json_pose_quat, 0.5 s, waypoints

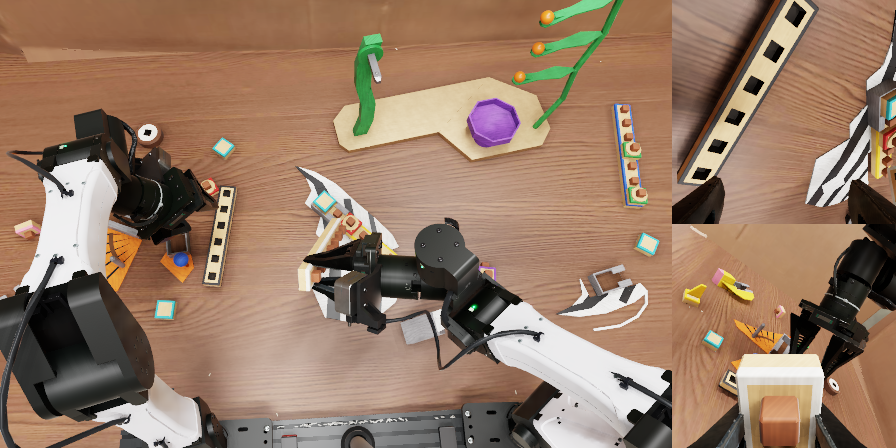R 220 68 223, 17 97 -17, 78 -3 63, 31. L 349 254 132, 10 -44 -89, 41 -80 44, 61. Camera 44 46 888, 34 -2 -94, -6 -100 0
{"right": {"position": [0.220, 0.068, 0.223], "rotation": [0.223, -0.386, -0.661, -0.603], "gripper": 0.031}, "left": {"position": [0.349, 0.254, 0.132], "rotation": [0.231, 0.949, 0.216, 0.000], "gripper": 0.061}}

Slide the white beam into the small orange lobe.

{"right": {"position": [0.219, 0.067, 0.223], "rotation": [0.223, -0.386, -0.659, -0.606], "gripper": 0.000}, "left": {"position": [0.363, 0.328, 0.107], "rotation": [0.051, 0.986, 0.130, 0.089]}}
